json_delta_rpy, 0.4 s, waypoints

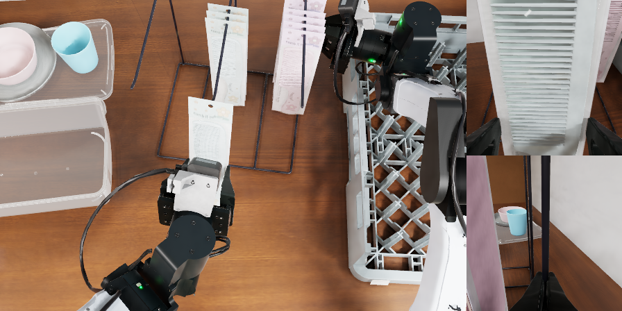R 543 -125 172, 35 93 0, 93 -35 3, 4. L 290 49 174, 92 -24 -31, -25 -97 1, 60. Camera 32 25 892, 36 -2 -93, -5 -100 0

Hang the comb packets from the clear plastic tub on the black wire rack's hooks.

{"right": {"position": {"x": -0.3, "y": -0.3, "z": 0.6}, "rotation": {"roll": -0.1, "pitch": -0.2, "yaw": 0.1}, "grip": 0.00}, "left": {"position": {"x": 8.3, "y": -1.9, "z": -5.5}, "rotation": {"roll": -0.1, "pitch": 0.2, "yaw": -0.8}, "grip": 0.20}}
